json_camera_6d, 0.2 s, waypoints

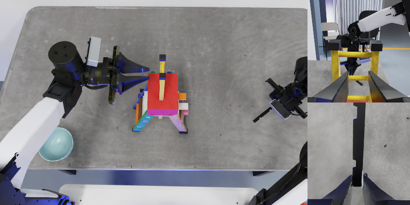R 437 10 839, -2 34 94, -59 -76 27, 10. L -22 -72 585, 100 0 0, 0 90 -44, 21. Camera 839, 0 -41 -91
{"right": {"position": [0.437, 0.010, 0.839], "rotation": [-0.808, 0.547, -0.220, -0.589, -0.763, 0.266], "gripper": 0.010}, "left": {"position": [-0.022, -0.072, 0.585], "rotation": [0.002, -0.435, -0.900, -0.004, 0.900, -0.435], "gripper": 0.021}}

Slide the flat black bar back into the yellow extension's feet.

{"right": {"position": [0.387, -0.009, 0.807], "rotation": [-0.792, 0.558, -0.248, -0.601, -0.785, 0.152], "gripper": 0.000}, "left": {"position": [-0.024, -0.050, 0.568], "rotation": [0.023, -0.587, -0.809, 0.152, 0.802, -0.577], "gripper": 0.021}}
